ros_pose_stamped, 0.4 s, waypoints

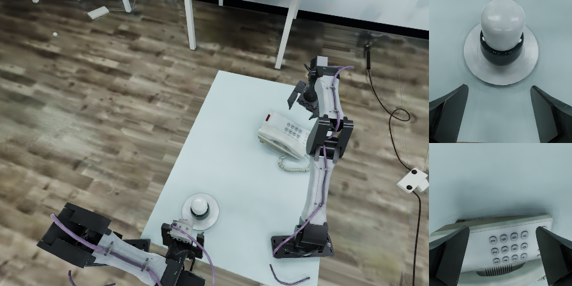R 522 -400 91, 31 -9 -95, -56 -82 -11, 87. L 52 62 61, 88 -29 -38, -31 -95 2, 81. Camera -144 -31 905, 54 0 -84, -3 -100 -2
right_pose: {position: {x: 0.5218, y: -0.4004, z: 0.0908}, orientation: {x: -0.940, y: 0.299, z: -0.163, w: 0.005}}
right_gripper: {position: 0.0870}
left_pose: {position: {x: 0.0521, y: 0.0618, z: 0.0614}, orientation: {x: 0.821, y: -0.126, z: 0.548, w: 0.095}}
left_gripper: {position: 0.0805}

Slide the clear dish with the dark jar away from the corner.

right_pose: {position: {x: 0.5235, y: -0.4010, z: 0.0878}, orientation: {x: -0.939, y: 0.298, z: -0.171, w: 0.006}}
left_pose: {position: {x: 0.0535, y: 0.0646, z: 0.0346}, orientation: {x: 0.819, y: -0.140, z: 0.550, w: 0.087}}
left_gripper: {position: 0.0797}
